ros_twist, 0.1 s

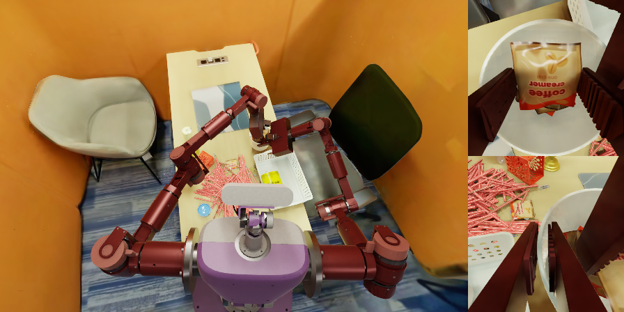R 561 -67 139, 5 76 -64, 99 3 12, 7. L 615 -77 155, -1 -30 -95, -100 7 -1, 49. Camera -91 45 1225, 47 1 -88, 2 -100 0

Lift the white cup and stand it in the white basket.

right_twist: {linear: {x: 0.000, y: 0.000, z: 0.000}, angular: {x: 0.00, y: 0.00, z: 0.00}}
right_gripper: {position: 0.000}
left_twist: {linear: {x: -0.003, y: 0.002, z: -0.017}, angular: {x: 0.00, y: 0.04, z: 0.03}}
left_gripper: {position: 0.062}
